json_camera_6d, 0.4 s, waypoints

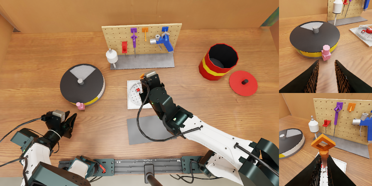R 19 -48 678, -39 -65 66, 90 -41 13, 13. L -306 98 714, 31 -63 71, 94 29 -16, 32. Camera 801, -1 -34 -94
{"right": {"position": [0.019, -0.048, 0.678], "rotation": [-0.185, -0.643, -0.743, 0.901, -0.413, 0.133], "gripper": 0.013}, "left": {"position": [-0.306, 0.098, 0.714], "rotation": [0.104, -0.718, -0.689, 0.944, 0.289, -0.158], "gripper": 0.032}}

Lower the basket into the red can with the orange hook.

{"right": {"position": [0.015, -0.065, 0.635], "rotation": [-0.154, -0.614, -0.774, 0.901, -0.409, 0.145], "gripper": 0.000}, "left": {"position": [-0.306, 0.098, 0.715], "rotation": [0.105, -0.717, -0.689, 0.944, 0.289, -0.157], "gripper": 0.033}}
